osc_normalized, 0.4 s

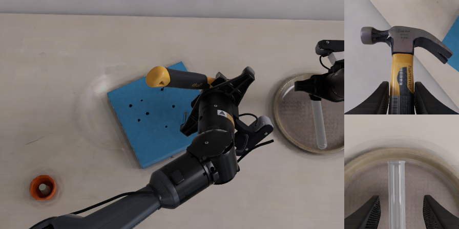R 507 -361 49, 33 0 -95, -1 -100 0, 43. L 443 -101 194, 82 -7 -56, -38 65 -65, 27. Camera 86 -24 886, 39 1 -92, 1 -100 0

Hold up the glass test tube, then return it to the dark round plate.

[0.005, 0.003, -0.057, 0.000, 0.000, 0.000, 0.11, 0.000, 0.000, 0.000, 0.000, 0.000, 0.000, 1.00]
